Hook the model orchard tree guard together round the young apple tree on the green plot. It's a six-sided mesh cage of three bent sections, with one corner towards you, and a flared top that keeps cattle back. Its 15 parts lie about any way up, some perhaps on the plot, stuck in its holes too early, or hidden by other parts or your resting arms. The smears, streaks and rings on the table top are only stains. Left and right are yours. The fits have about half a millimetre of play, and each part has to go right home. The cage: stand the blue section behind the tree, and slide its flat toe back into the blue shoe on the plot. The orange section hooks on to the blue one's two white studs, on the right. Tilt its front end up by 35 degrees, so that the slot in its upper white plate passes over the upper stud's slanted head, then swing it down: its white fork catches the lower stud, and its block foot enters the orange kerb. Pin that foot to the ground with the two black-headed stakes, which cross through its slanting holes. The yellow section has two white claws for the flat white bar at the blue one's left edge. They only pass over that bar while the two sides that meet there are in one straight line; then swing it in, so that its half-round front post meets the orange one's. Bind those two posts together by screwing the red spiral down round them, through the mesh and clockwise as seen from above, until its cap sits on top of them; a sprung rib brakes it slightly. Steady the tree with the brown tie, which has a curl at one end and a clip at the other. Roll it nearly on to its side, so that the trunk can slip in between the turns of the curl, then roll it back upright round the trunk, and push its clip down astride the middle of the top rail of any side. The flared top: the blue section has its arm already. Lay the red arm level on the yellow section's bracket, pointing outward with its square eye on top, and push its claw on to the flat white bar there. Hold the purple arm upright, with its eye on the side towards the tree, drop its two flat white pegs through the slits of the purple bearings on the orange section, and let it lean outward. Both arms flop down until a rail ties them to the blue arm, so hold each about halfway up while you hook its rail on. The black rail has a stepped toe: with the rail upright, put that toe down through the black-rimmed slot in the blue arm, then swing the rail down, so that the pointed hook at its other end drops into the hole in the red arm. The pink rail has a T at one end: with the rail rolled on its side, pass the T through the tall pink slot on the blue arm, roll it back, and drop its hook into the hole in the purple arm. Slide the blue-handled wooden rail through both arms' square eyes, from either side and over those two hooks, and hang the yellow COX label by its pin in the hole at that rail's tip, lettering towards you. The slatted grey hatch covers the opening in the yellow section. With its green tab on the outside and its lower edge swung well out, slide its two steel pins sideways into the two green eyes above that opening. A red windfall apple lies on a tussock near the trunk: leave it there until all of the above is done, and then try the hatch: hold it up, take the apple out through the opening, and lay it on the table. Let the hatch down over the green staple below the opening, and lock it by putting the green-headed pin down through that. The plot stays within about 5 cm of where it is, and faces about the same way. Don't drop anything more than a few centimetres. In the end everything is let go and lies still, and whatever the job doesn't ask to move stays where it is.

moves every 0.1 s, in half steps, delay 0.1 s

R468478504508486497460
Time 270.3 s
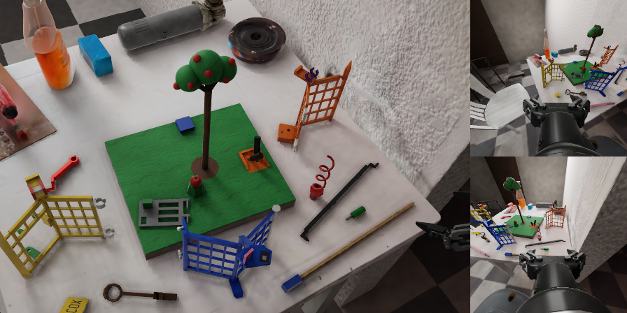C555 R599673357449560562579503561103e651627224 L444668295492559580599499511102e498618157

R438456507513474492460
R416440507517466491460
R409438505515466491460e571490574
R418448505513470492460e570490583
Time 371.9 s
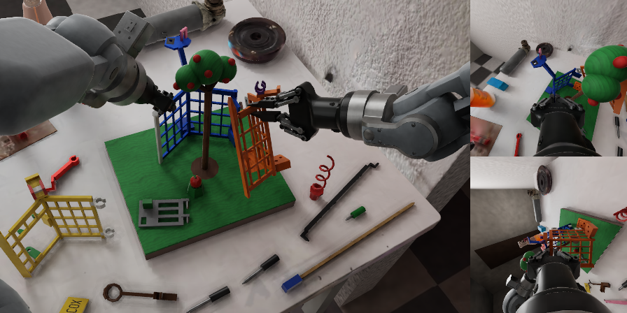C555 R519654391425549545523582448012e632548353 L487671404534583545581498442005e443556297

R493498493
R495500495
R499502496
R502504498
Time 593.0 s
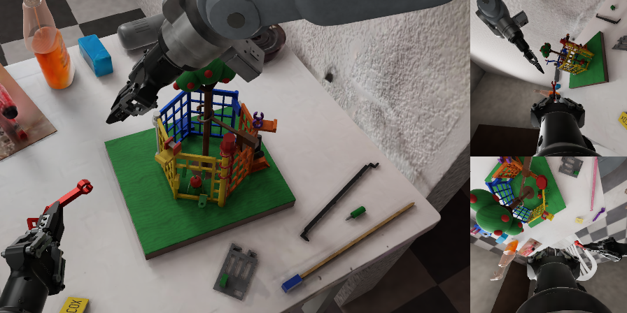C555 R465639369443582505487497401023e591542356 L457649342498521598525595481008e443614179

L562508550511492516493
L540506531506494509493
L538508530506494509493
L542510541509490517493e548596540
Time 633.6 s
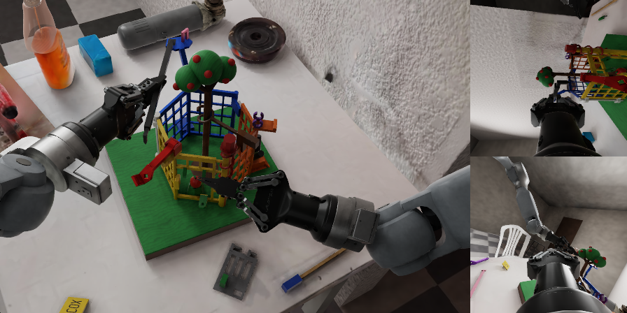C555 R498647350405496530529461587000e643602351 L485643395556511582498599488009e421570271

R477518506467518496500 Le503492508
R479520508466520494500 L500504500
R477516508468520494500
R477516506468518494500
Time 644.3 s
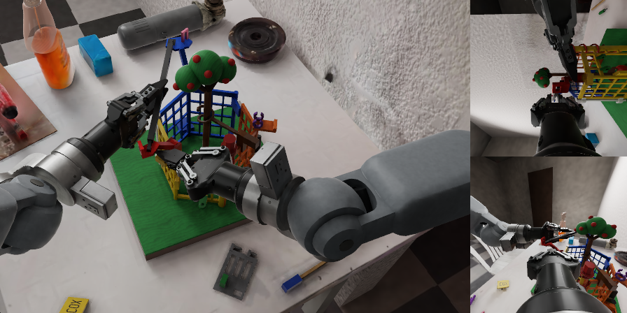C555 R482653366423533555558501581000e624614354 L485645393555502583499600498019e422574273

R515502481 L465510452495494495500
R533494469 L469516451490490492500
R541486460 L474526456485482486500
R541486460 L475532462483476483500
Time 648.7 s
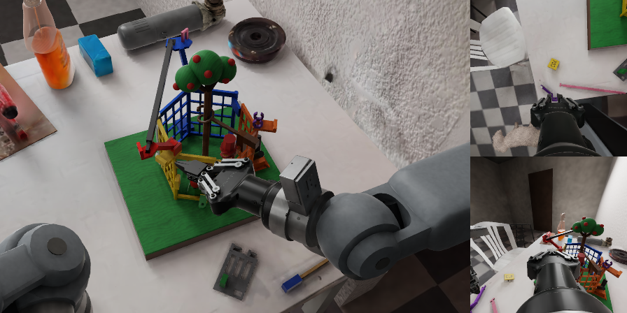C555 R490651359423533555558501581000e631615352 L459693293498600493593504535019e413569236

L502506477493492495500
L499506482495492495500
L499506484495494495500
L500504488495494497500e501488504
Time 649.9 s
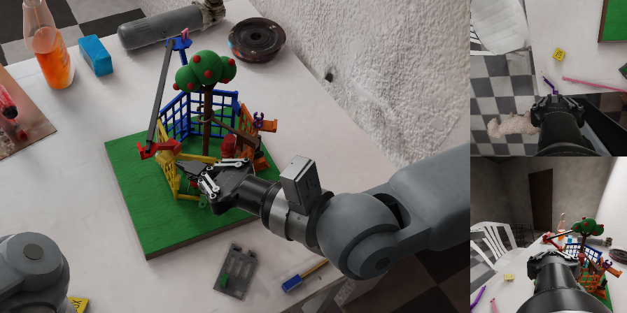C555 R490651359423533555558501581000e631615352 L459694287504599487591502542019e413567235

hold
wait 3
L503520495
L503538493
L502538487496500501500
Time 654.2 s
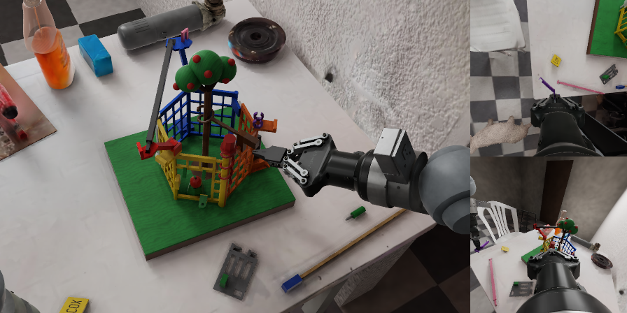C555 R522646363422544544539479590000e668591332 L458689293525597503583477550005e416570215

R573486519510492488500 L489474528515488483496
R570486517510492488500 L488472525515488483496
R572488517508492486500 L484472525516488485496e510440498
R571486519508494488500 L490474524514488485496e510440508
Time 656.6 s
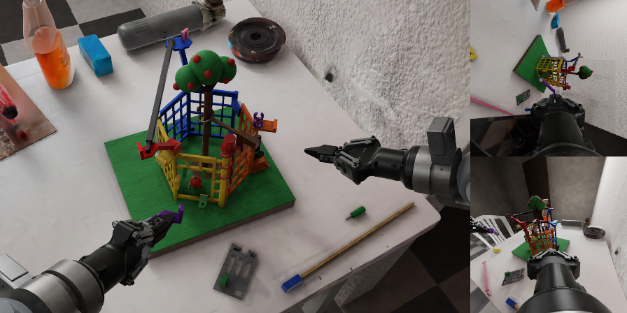C555 R544670382421541546556517581000e676590322 L493653343549539578507409541005e424602201

R495536519486512513500 L541452537511486482496e537600491
R500526510491506506500 L539452537511486482496e546606496
R501510504 L538446542510484480496
L538448538509486482496
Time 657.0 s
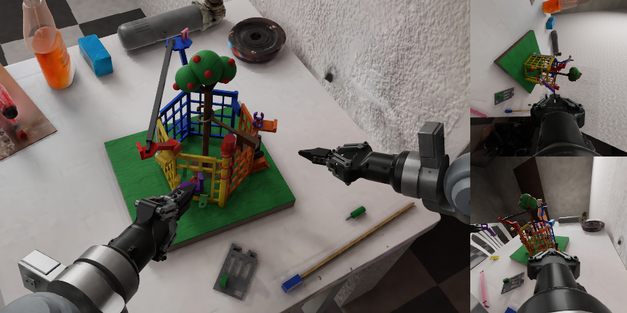C555 R544673384421541546558523578000e674593324 L499645350544529585492407536005e430618201

L539450535509488480496
L540448539510486478496e564598525
L538450538509488480496e570596528
L538448538509488480496
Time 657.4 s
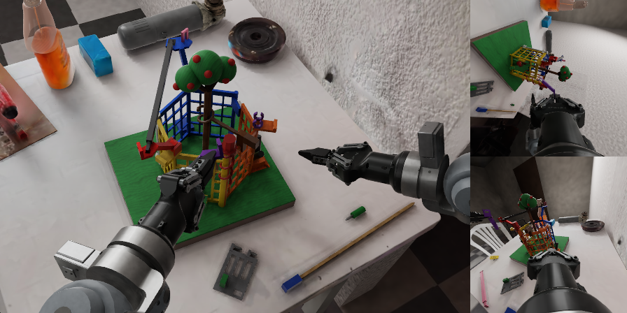C555 R544674384421541546558523578000e674593324 L507635359537517591474408528005e442637207

L536446540508486478496
L539452535506488479496
L539470546506488479496
L539488556507488474496e590568548
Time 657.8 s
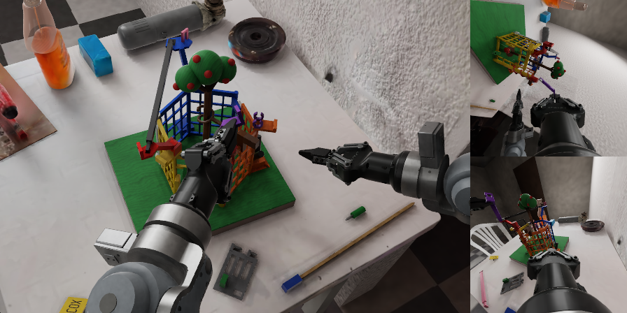C555 R544674384421541547558523578000e674593324 L514627368530507595457412520005e455651215

L530502549506490479496e580554536
L525518548505492481496
L525524556504490479496
L527530556504492479496
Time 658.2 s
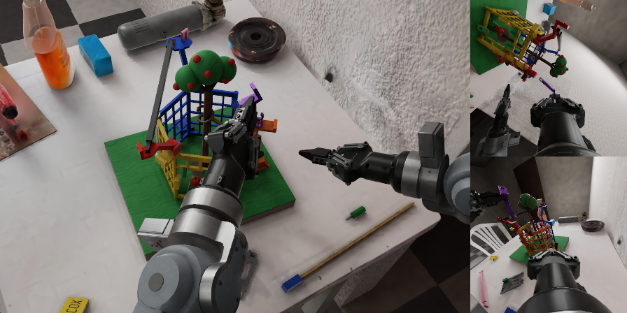C555 R544674384421541547558523578000e674593324 L519629377525499597444418514005e468659222

L517520536502494487496
L513516528502496489496
L513508528504496489496
L515514528502496489496
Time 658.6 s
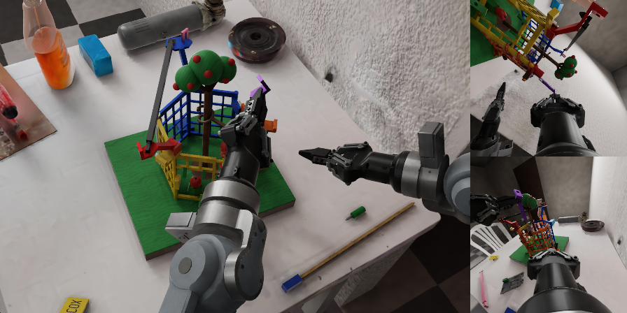C555 R544674384421541547558523578000e674593324 L522633384521495598437423510005e476663226

L513510524502498491496
L510508519502498491496e498500521
L505506515503498493496e488498521
L506506513
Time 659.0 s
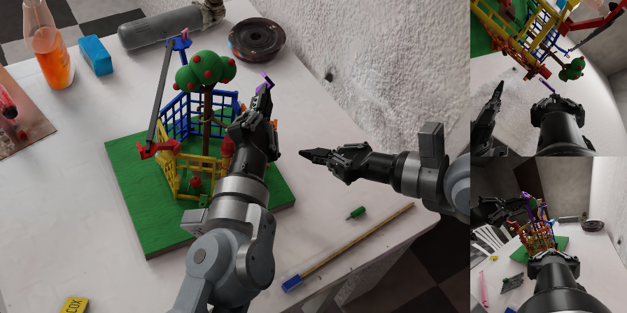C555 R544674384421541547558523578000e674593324 L524635388519493598432427507005e479664230

L506506511502498498496
L508502511501498496496
L510502510501500496496e495500515
L506500509501500496496e489498516
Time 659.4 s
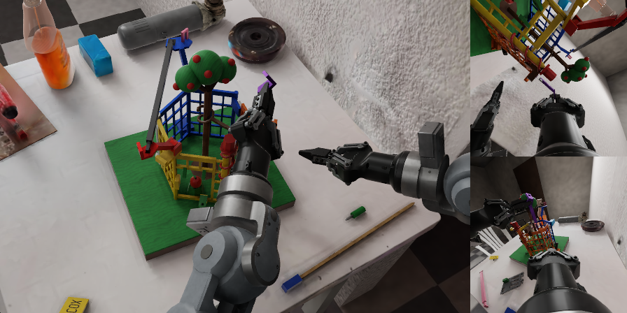C555 R544674384421541547558523578000e674593324 L525636389518491598430429506005e479664231

L501500506
hold
hold
hold
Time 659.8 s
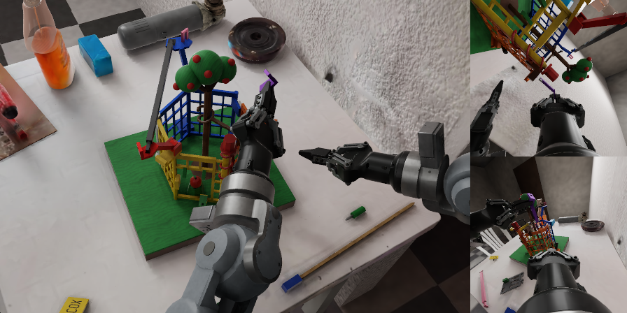C555 R544674384421541547558523578000e674593324 L525636390517491598430429506005e478664233

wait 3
L502504502
L504508501500500502496
L506510501
L504504501
Le491498504
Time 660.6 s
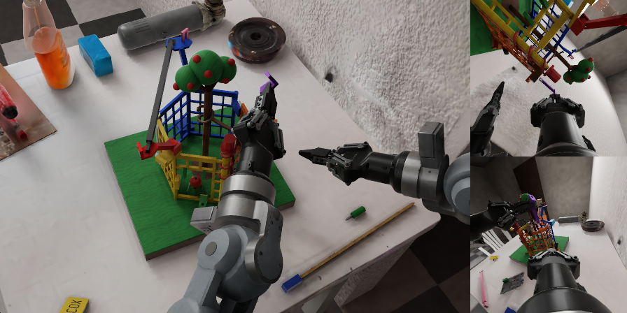C555 R544674384421541547558523578000e674593324 L525638390517492598430428506005e478663233

Le491498504
hold
hold
hold
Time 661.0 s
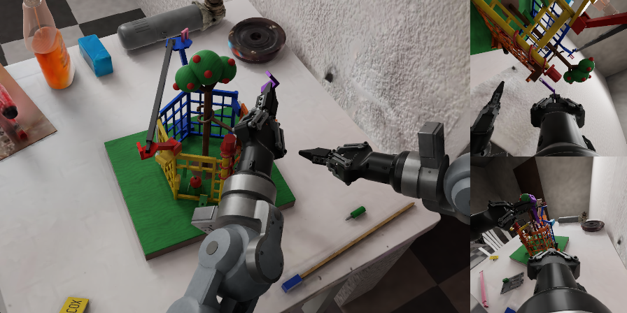C555 R544674384421541547558523578000e674593324 L525638391517492598431428506005e477663234

L498502500
L498502500498498502496
hold
L502496500
L504496499
L502496500
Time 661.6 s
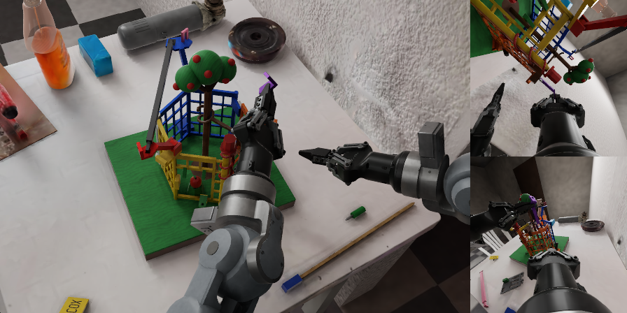C555 R544674384421541547558523578000e674593324 L525638391517492598431428506005e477663234

hold
L502502500
L502506500
L502508500
L502510500
L502512498
L502512498
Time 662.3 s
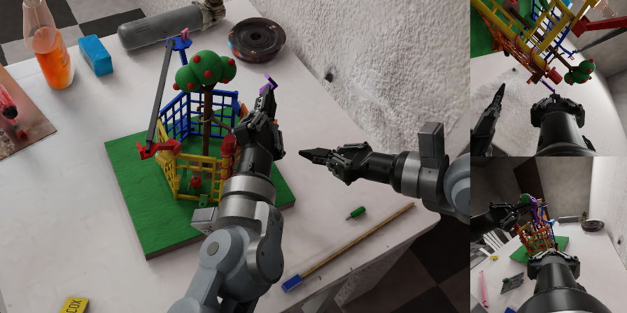C555 R544674384421541547558523578000e674593324 L525639391517492598431428506005e477663234

L502510500e490498500
L500506500e490498502
hold
hold
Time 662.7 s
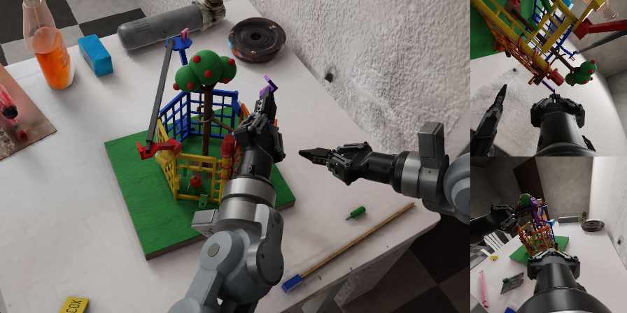C555 R544674384421541547558523578000e674593324 L526640391517492598431428506005e476663234

hold
L500506500
L500510498
L500512498
L502512498
L500508498
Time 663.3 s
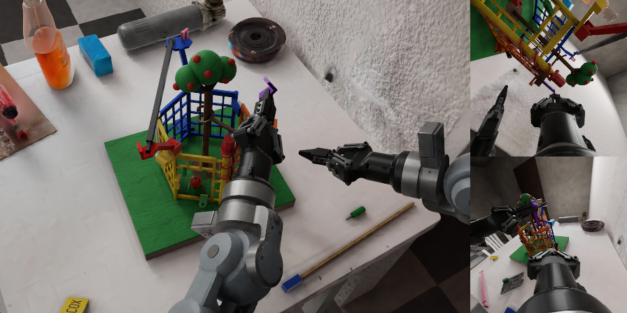C555 R544674384421541547558523578000e674593324 L526641390517492598431428506005e476663233

L500504498
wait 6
L510504498501498516496
L518504499500494531496
L524506498501496536496
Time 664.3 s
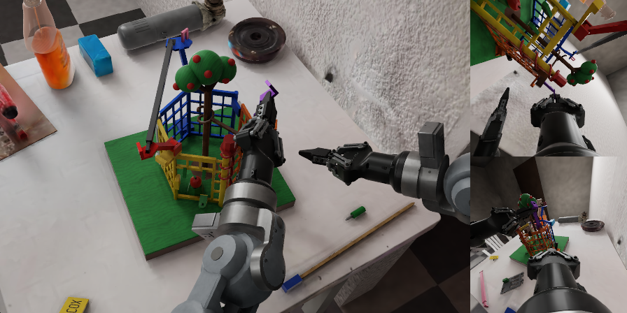C555 R544674384421541547558523578000e674593324 L527642390515493599439421504005e475663234

L524506498503500536496
L522508498503500538496
L522510498503500538496
L522512498503500536496
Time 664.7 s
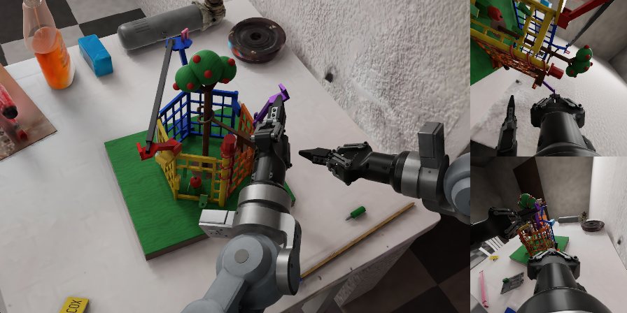C555 R544674384421541547558523578000e674593324 L532644389516496599466406501005e470661239

L522512498503500536496
L522514498503502538496
L520516498503502538496
L520518498503500538496e498498511
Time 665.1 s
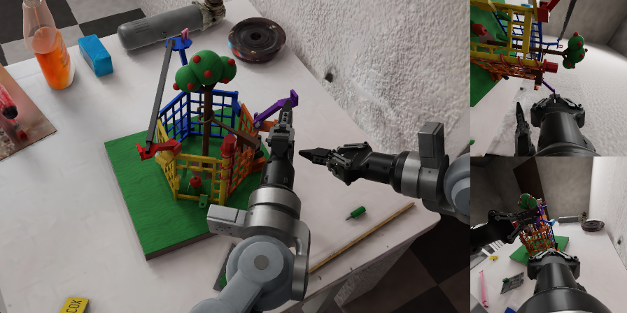C555 R544674384421541547558523578000e674593324 L535646389517498598494400499005e466659243

L518518499503500538496e507502505
L516518499502500534496
L516520499505500536496
L514520499505502538496
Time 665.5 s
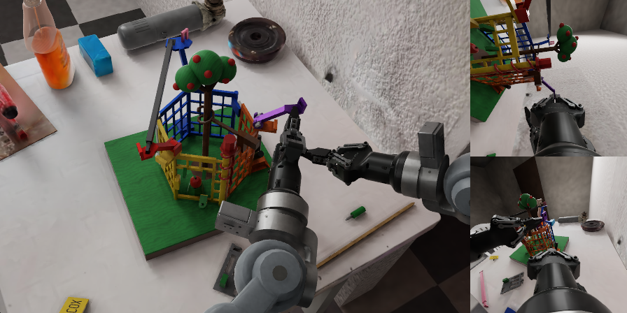C555 R544674384421541547558523578000e674593324 L538650389517499598521402496005e465658245

L514522499503502538496e505502503
L510522500503500536496e513506495
L510520498502498534496
L506512499502500520496
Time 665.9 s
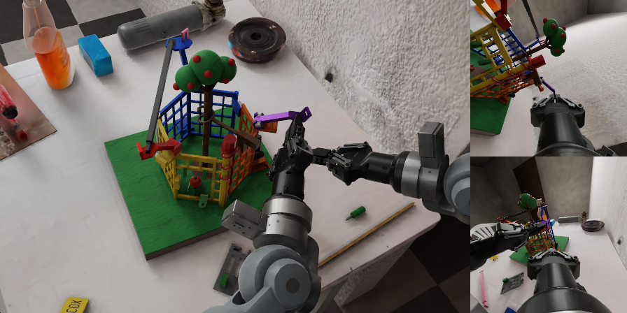C555 R544674384421541547558523578000e674593324 L540654389517502599544410494005e465658246

L506512501501502518496
L504514501502500524496e504502499
L504514499502500524496e508504499
L504508499500500510496
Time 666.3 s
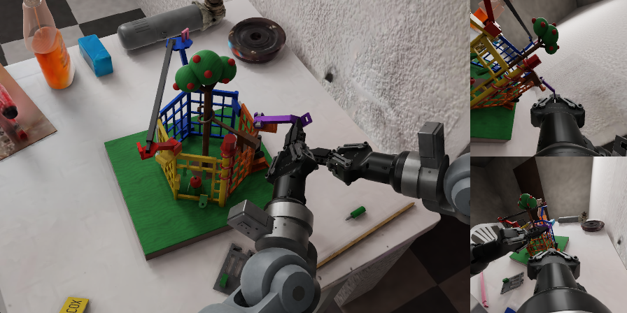C555 R544674384421541547558523578000e674593324 L540656389517503599557418492005e464657248

L504508499500500512496
L504510499501500518496
L502512500502500520496
L502512500501500518496
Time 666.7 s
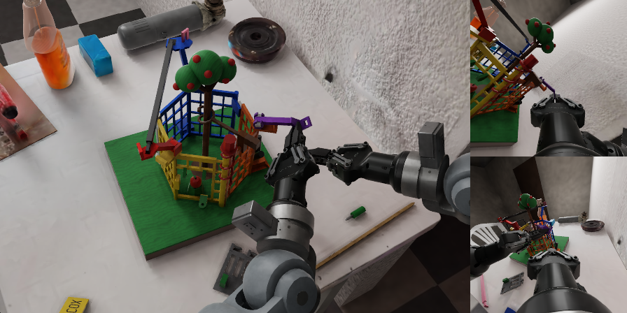C555 R544674384421541547558523578000e674593324 L540658389516504599565425492005e464657248

L502506500502500510496
hold
hold
hold
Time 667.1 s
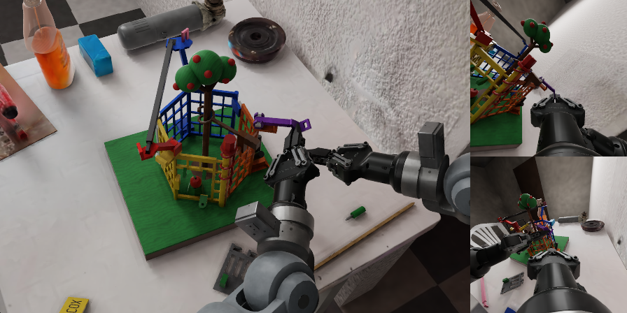C555 R544674384421541547558523578000e674593324 L541659389516504599568428491005e463657249

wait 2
L500498500500500500514
L500498500500500498513
L500498502500500498510
L500496502
L500496502
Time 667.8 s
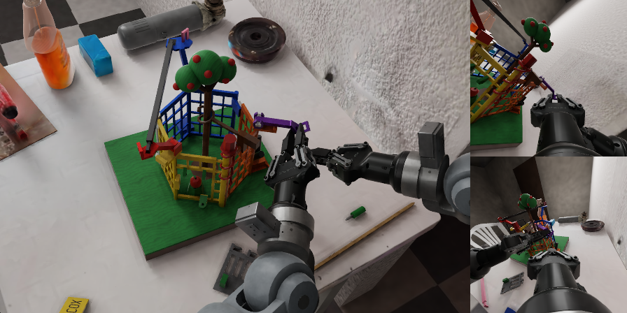C555 R544674384421541547558523578000e674593324 L541659388516504599568427492016e463657249

L500496502
L500496502
L500496502
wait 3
R500500500500500500524 L496498480
R500500500500500500524 L493498461
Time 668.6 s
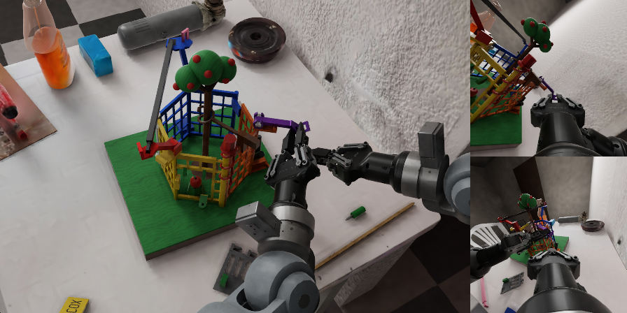C555 R544674384421541547558523578004e674593324 L541658388516503599568427491016e463657248

R489506474504492499520 L494500454
R476514446506482497506 L497498462
R468522429504478497500 L496498466
R479514451502486500500 L496500478e501502473
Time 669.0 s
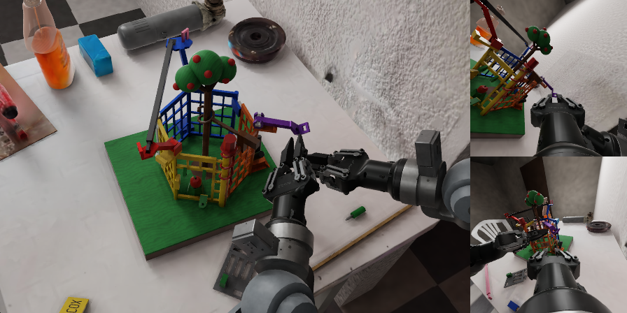C555 R540676375417540539550519585024e673595325 L539658379516504599568427492016e461657242

R479516453502486500500 L498502490e507504480
R473518440504480499500
R469522431504476499500
R484516456504486499500 L502498500
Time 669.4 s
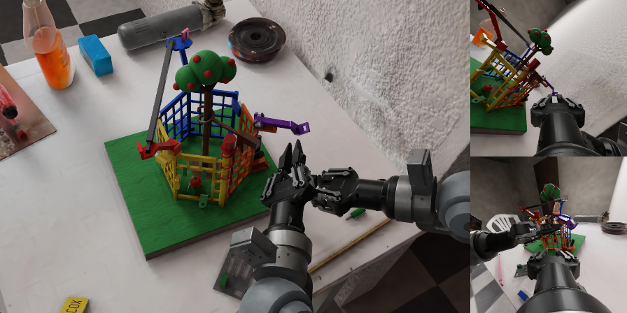C555 R535679364413539529538516591024e672597326 L539659379516504599568427492016e461657240

R484518458504486499500e496520499 L502498500
R475522444504482497500 L502498500
R470524434504480497500
R480512457504486499500
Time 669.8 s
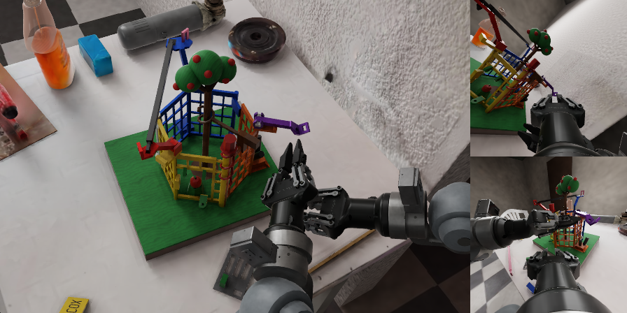C555 R530683354410539520527512596024e670601327 L539658379516504599568427492016e461657240

R481518455502486500500
R477522443504480499500
R471526430504478499500
R482518457504486497500
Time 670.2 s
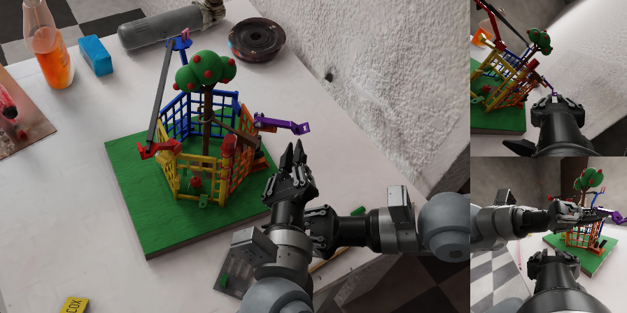C555 R525686344409539511515509598024e668604329 L539658379516504599568427492016e461657240

R482518457504486497500
R476520446506482499500e486530501
R472526434504478499500e482538501
R482518459502486500500
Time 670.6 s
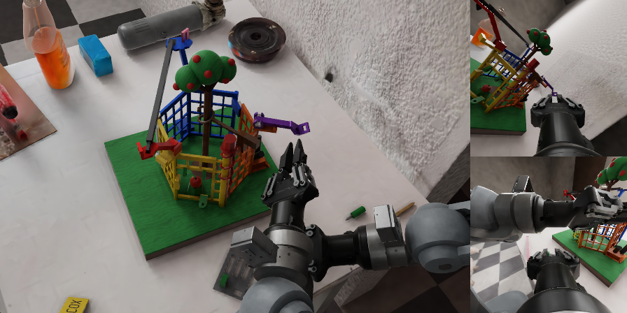C555 R521690333408540500503506600024e664609331 L539658379516504599568427492016e461657240

R483518461504486499500
R476522447506482499500
R474526438504480497500
R482520457502486498500
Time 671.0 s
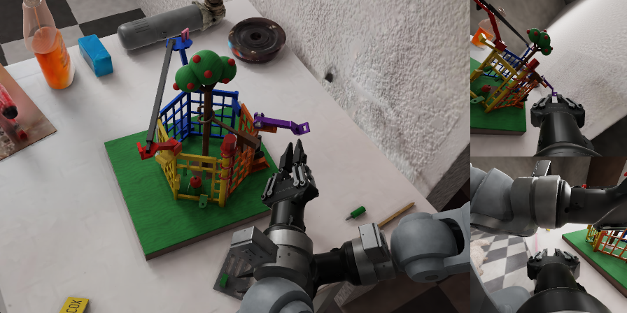C555 R516694323409541490490502599024e660614332 L539658379516504599568427492016e461657240

R486516466504490499500
R486516468504490499500
R488516466502490498500
R491514473502490498500
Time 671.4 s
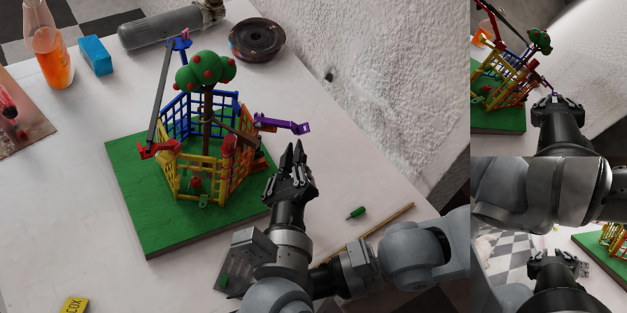C555 R513697317410542485484500599024e657617334 L539658379516504599568427492016e461657240

R492510479502492500500e493516495
R494508487e495514495
R494506489500498500500
R496506491502496500500
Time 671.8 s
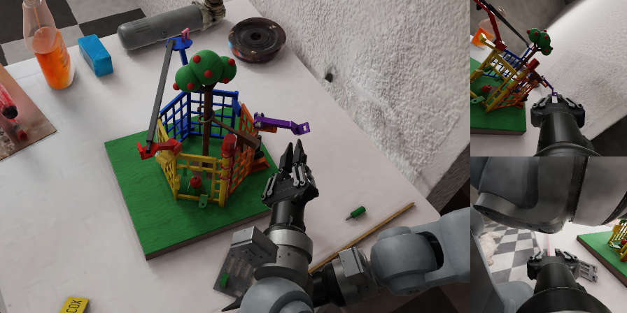C555 R512698314411542482480499598024e655619334 L539658379516504599568427492016e461657240

R498508488
R496508491502496498500
R496506489
R497504494
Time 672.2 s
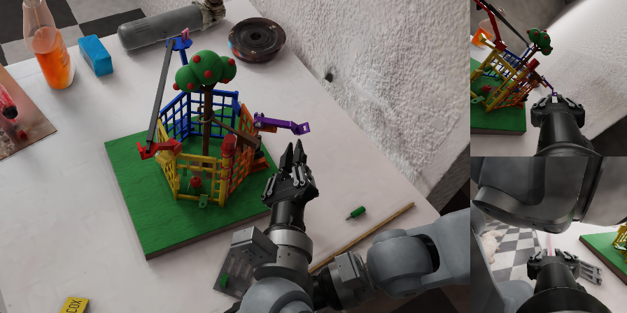C555 R511699312412543480477499597024e654620334 L539658379516504599568427492016e461657240

hold
hold
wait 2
R481510495
R464518492500498500500
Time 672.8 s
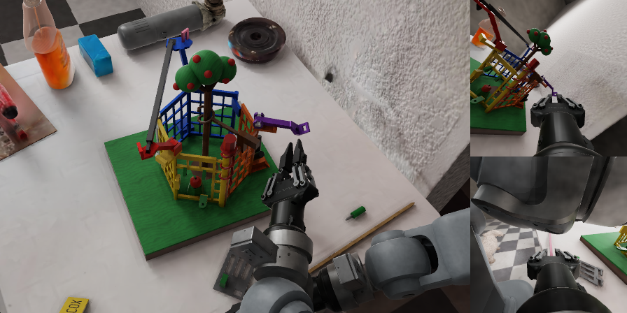C555 R509700312412543481478498597024e652622335 L539658379516504599568427492016e461657240

R466516490
R475516497
R477514498
R486506499
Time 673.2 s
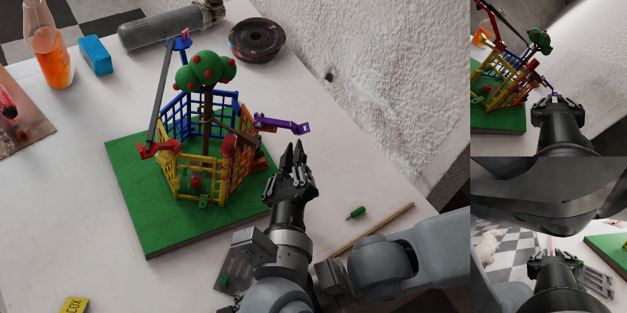C555 R503703310412543479476498597024e647625336 L539658379516504599568427492016e461657240

R496502501
hold
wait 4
L500462500
L500426500
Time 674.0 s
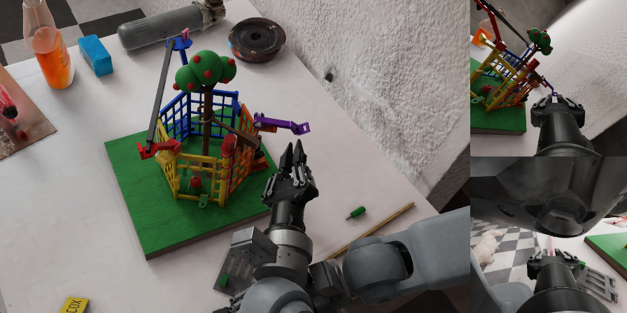C555 R503703310412542479476498597024e646626336 L539658379516506599569427493016e461657242

L501400518492504499500
L505400536481506497500e509498557
L495412550473506497500e518496576
L498422553469508496500
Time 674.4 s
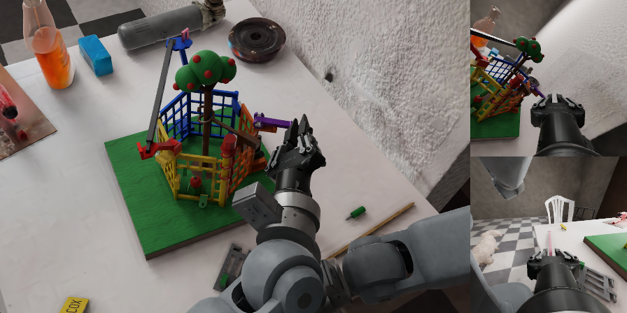C555 R503703310412543480477498597024e646626336 L540643384520521596568426502016e461655252

L486422556471508497500
L479430553471506497500
L464442549469506498500
L456448547469506496500
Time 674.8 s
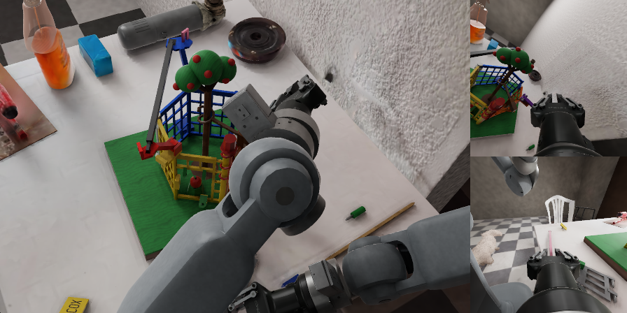C555 R503703310412543479477498597024e646626336 L538631393528543586567427515016e463648272

L442448551467504496500e471418597
L442448551466504494500e461402595
L438450558471500495500
L446464559468498494500
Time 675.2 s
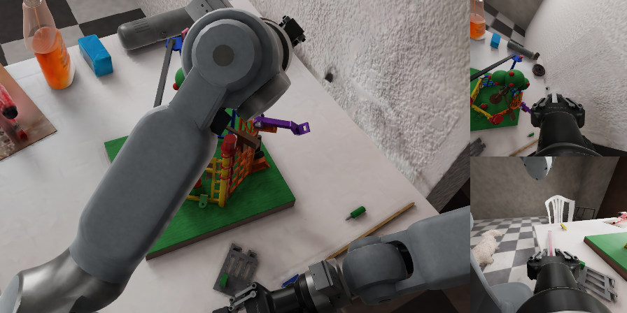C555 R503703310412543479477498597024e646626336 L527621403534562571564430531016e459631291

L468478545479498494500e477420549
L470482546483496495500e470422536
L472492544481494495500
L476486545485494495500
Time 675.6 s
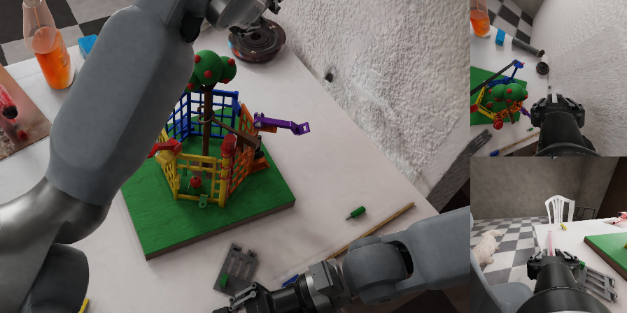C555 R503703310412543479477498597024e646626336 L523617411535569563561432540016e457618299

L484490535487494494500e490442524
L487492527489496496500e476442515
L478492522493492497500
L476500515491490496500
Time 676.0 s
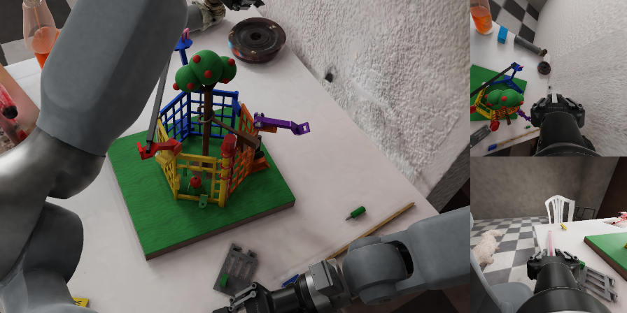C555 R503703310412543479477498597024e646626336 L521615416536572559558433547016e456608304

L481500510491492496500e480462502
L486492511493492497500e476454500
L478494512496492499500
L483498509495492497500
